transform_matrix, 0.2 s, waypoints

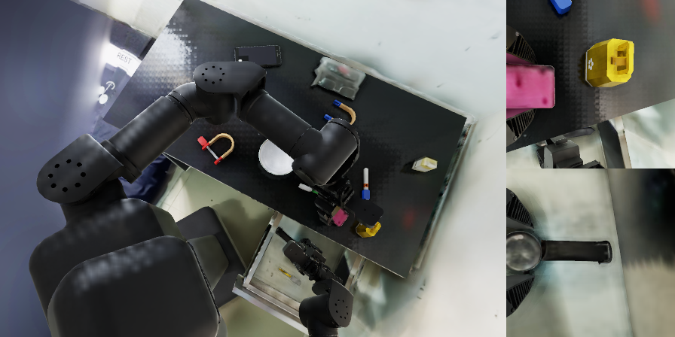R 336 -139 -206, 1 31 -95, 93 35 12, 51. L 460 -70 20, 14 -40 -90, -95 -32 0, 47. Camera 228 19 808, 11 19 -98, 87 -49 0
right matrix: -0.374 0.927 0.006 0.336 0.882 0.353 0.313 -0.139 0.288 0.123 -0.950 -0.206; gripper: 0.051
left matrix: 0.294 -0.946 0.139 0.460 -0.855 -0.325 -0.404 -0.070 0.427 0.000 -0.904 0.020; gripper: 0.047

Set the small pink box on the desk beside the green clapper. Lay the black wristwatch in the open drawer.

right matrix: -0.376 0.927 0.007 0.336 0.881 0.355 0.314 -0.139 0.288 0.124 -0.949 -0.206; gripper: 0.052
left matrix: 0.293 -0.946 0.139 0.460 -0.855 -0.324 -0.404 -0.070 0.427 0.000 -0.904 0.020; gripper: 0.003
